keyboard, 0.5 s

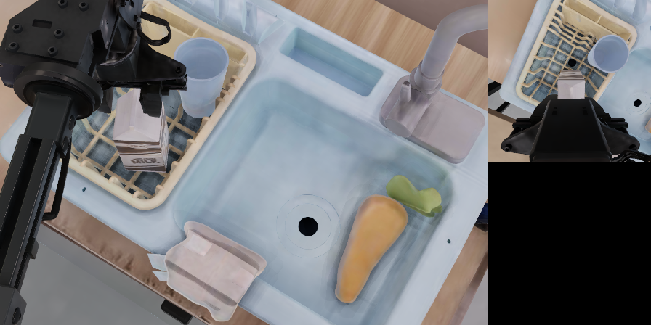R -94 579 281, 0 100 1, 100 0 -5, 27. Camera 710, 0 93 36, 100 0 0

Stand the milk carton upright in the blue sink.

> f12 w1 k1 x27
